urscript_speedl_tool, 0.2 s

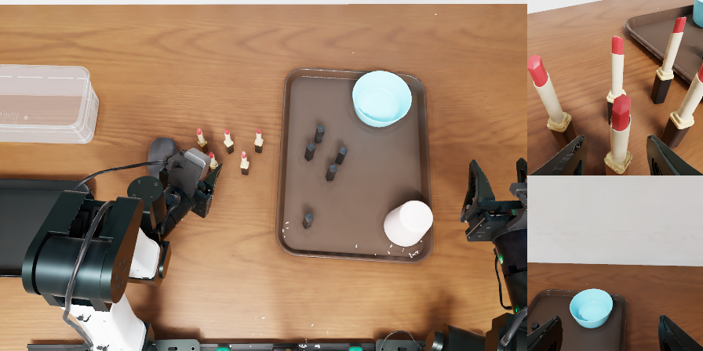R 310 592 220, -3 17 99, 100 0 3, 58. L -99 846 323, 50 34 80, 85 -1 -53, 36. Camera 908, 0 94 34, 100 0 0

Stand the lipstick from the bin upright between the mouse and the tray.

speedl(in_tool([0.000, 0.000, 0.000, 0.00, 0.00, 0.00]), a=5) # right
rq_move(92) # right
speedl(in_tool([-0.002, 0.001, 0.002, 0.01, 0.02, 0.01]), a=5) # left
rq_move(155) # left
